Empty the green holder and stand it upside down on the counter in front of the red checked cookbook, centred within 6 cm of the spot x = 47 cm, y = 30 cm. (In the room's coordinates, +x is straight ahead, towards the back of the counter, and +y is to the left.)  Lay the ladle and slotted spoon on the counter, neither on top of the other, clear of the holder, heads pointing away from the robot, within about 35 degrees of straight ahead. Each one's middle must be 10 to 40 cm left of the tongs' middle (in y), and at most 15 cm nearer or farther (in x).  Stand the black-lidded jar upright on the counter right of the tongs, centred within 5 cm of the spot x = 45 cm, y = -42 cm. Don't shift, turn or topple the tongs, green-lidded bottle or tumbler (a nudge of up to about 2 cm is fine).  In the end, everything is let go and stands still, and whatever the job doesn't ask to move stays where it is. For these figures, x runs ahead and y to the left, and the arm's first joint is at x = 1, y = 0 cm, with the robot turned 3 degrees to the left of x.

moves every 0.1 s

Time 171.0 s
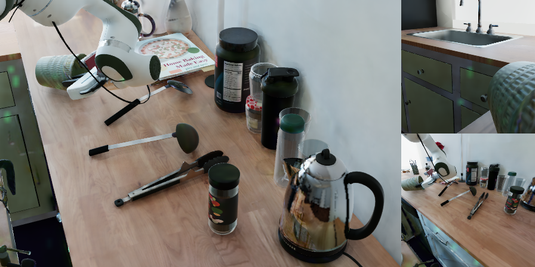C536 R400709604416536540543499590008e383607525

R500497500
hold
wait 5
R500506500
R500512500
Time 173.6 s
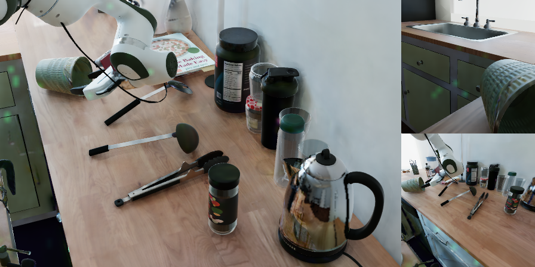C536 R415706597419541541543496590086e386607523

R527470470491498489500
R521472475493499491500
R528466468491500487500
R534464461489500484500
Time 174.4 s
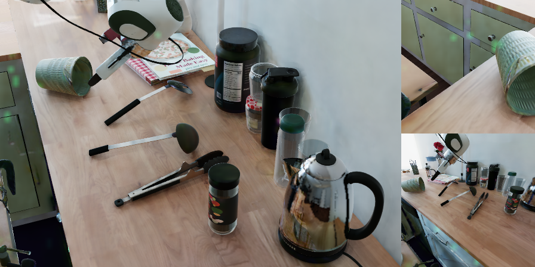C536 R432688580437572528539498592086e375599509

R469462500489501476500
R455469507490501479500
R450475508492501481500
R462485503494502487500
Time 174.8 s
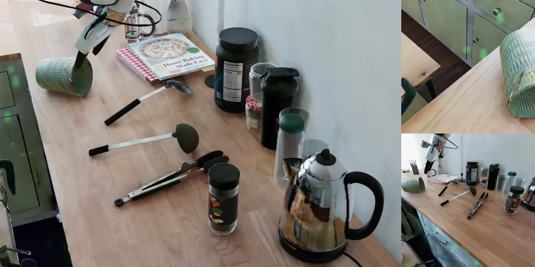C536 R422677584453586520537499593086e361595499

R464487501495502487500
R465486501494502486500
R461484504493502484500
R467486504495502487500
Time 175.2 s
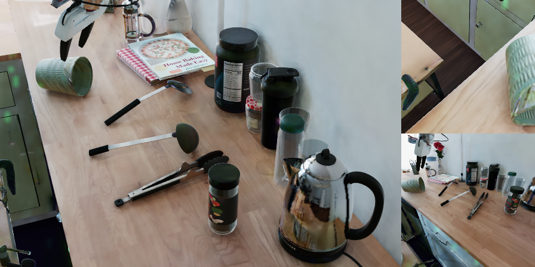C536 R413672586465593514536500593086e353594492

R465486506495502486500
R465488507494503484500
R467490507494503484500
R464494513493502480500
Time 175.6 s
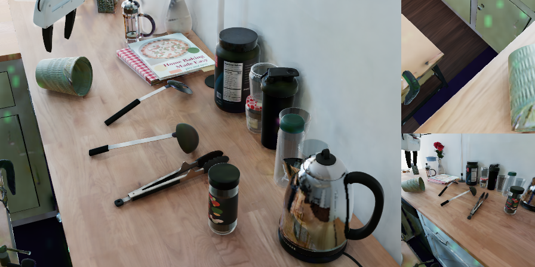C536 R403668590479597508535500594086e347595488

R464498517493502477500
R468508521492502474500
R471516524492502473500
R476522526492501473500
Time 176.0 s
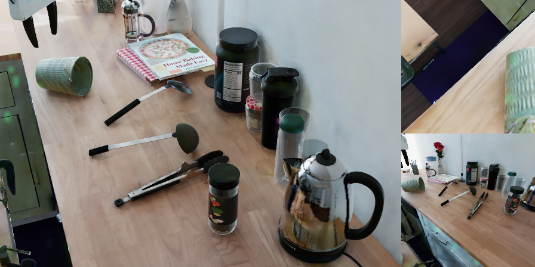C536 R392669597504600499534500594086e342595489

R480525528492501474500
R482527530492502474500
R483527533492502475500
R483527535492502475500
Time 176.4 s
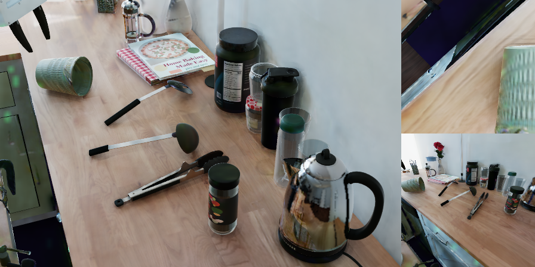C536 R386677604531594489533500594086e342595496

R482524539492501475500
R482523540492502475500
R481522539491502475500
R482521539491503476500
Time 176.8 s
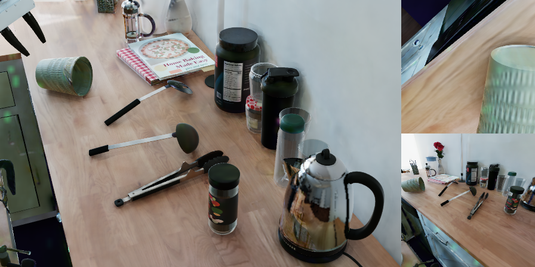C536 R380684614556581483530499595086e348596510

R483519537492503478500
R487516532494504482500
R489514528495504485500
R491510523496504487500
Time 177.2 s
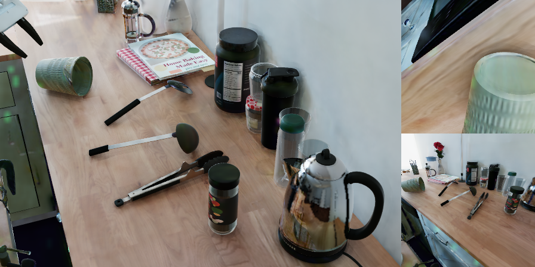C536 R375690621569569478530501595086e355601528

R492507520497504488500
R492504517497503489500
R493503514498503490500
R495502511499503491500
